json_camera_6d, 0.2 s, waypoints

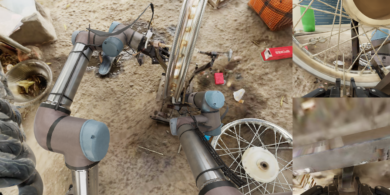R 170 16 859, -40 2 92, -48 85 -23, 31. L 126 -195 707, 90 40 19, -35 90 -26, 20. Camera 851, -7 -30 -95
{"right": {"position": [0.170, 0.016, 0.859], "rotation": [0.779, 0.534, 0.328, -0.483, 0.845, -0.230], "gripper": 0.031}, "left": {"position": [0.126, -0.195, 0.707], "rotation": [0.273, -0.168, -0.947, -0.345, 0.902, -0.260], "gripper": 0.020}}

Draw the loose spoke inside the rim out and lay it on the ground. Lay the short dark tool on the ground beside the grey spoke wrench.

{"right": {"position": [0.170, 0.016, 0.859], "rotation": [0.776, 0.542, 0.322, -0.490, 0.840, -0.232], "gripper": 0.031}, "left": {"position": [0.126, -0.195, 0.707], "rotation": [0.279, -0.166, -0.946, -0.347, 0.901, -0.260], "gripper": 0.000}}
